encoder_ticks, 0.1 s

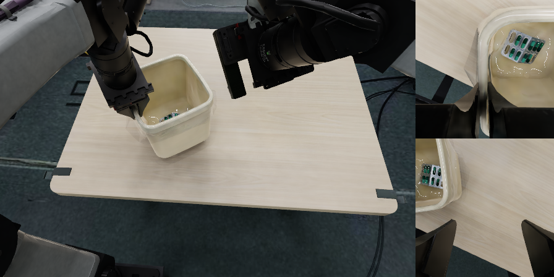R joints 51 114 117 -53 16 18, 343 51 225, 60 30 -74, 45 -89 1, 87. L joints -8 92 82 -67 -13 -39, 308 279 155, 25 18 -95, 53 -85 -2, 8. Camera 26 105 561, 49 5 -87, 7 -100 -2
2628,3344,3376,1445,2234,2251,87,1952,3096,2986,1282,1903,1606,8

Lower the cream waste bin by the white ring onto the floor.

2628,3344,3377,1445,2234,2251,87,2034,3034,2963,1264,1914,1634,0
